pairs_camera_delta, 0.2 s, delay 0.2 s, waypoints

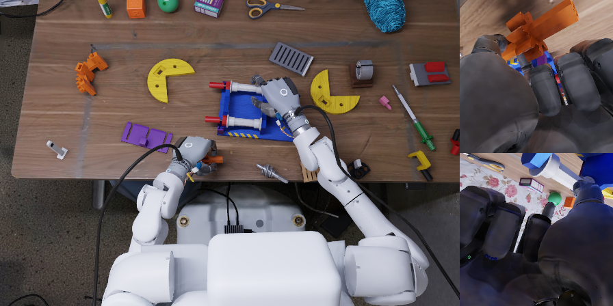R 74 -188 1286, -39 -23 89, -1 97 24, 35, tips -59 -146 230, -57 -189 230, -25 -142 130, -7 -150 124, 12 -154 121. L -46 20 1260, 26 27 93, -8 -95 30, 17, tips -51 152 225, -52 178 226, -20 146 129, -1 148 123, 18 153 118. Camera 1279, 0 -29 -96

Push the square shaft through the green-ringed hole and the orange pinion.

R: position x=+13 y=+2 z=-2 rotation rx=+0.0 ry=+0.0 rz=+0.1 grip=+2 thumb thumb_x=+0 thumb_y=-1 thumb_z=+0 index index_x=+0 index_y=+1 index_z=+0 | L: position x=-1 y=-3 z=-6 rotation rx=+0.4 ry=-0.1 rz=+0.1 grip=-17
